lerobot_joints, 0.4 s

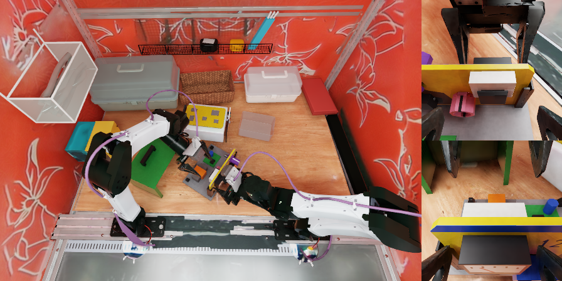R joints 68 64 18 20 10 4, 148 -6 103, 48 76 -44, 85 -53 1, 72. L joints -25 101 70 -71 59 104, 191 57 138, -46 -73 -50, -85 53 0, 75. Camera -117 12 845, 51 3 -86, 2 -100 -2
{"right_j1.pos": 68.1, "right_j2.pos": 64.4, "right_j3.pos": 18.1, "right_j4.pos": 19.6, "right_j5.pos": 10.0, "right_j6.pos": 4.5, "right_grip.pos": 77, "left_j1.pos": -25.5, "left_j2.pos": 101.0, "left_j3.pos": 70.0, "left_j4.pos": -71.0, "left_j5.pos": 58.7, "left_j6.pos": 103.8, "left_grip.pos": 81}

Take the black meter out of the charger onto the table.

{"right_j1.pos": 68.2, "right_j2.pos": 64.4, "right_j3.pos": 17.4, "right_j4.pos": 19.8, "right_j5.pos": 10.4, "right_j6.pos": 4.7, "right_grip.pos": 78, "left_j1.pos": -25.5, "left_j2.pos": 100.3, "left_j3.pos": 69.9, "left_j4.pos": -71.1, "left_j5.pos": 58.9, "left_j6.pos": 103.4, "left_grip.pos": 81}
